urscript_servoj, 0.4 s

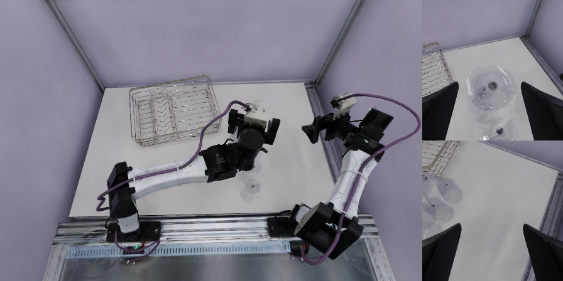R joints -37 63 62 -37 -56 -34, 298 -365 279, 85 41 -34, 43 -90 0, 90. L joints -74 104 95 1 -55 -6, 270 -140 351, 94 -32 -8, -32 -95 1, 88. Camera -156 -6 947, 51 1 -86, -3 -100 -2
servoj([-0.6459, 1.1078, 1.0750, -0.6469, -0.9807, -0.5935]) # right
rq_move(0) # right
servoj([-1.2920, 1.8136, 1.6659, 0.0177, -0.9605, -0.1087]) # left
rq_move(4) # left

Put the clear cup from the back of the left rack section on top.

servoj([-1.2924, 1.8208, 1.7562, -0.0797, -0.9590, -0.1092]) # left
rq_move(1) # left
